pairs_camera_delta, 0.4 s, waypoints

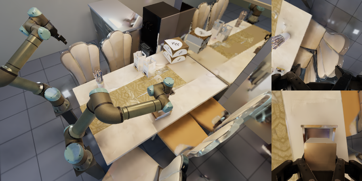R 231 125 1262, -1 61 79, 39 73 -56, 63. L -648 -432 1270, 19 35 92, -83 -44 34, 87. Camera 1212, 0 -61 -79

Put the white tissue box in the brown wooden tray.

R: position x=-1 y=+34 z=+42 rotation rx=-0.1 ry=+0.0 rz=+0.1 | L: position x=+0 y=+0 z=+0 rotation rx=-0.3 ry=-0.2 rz=-0.7 grip=+1
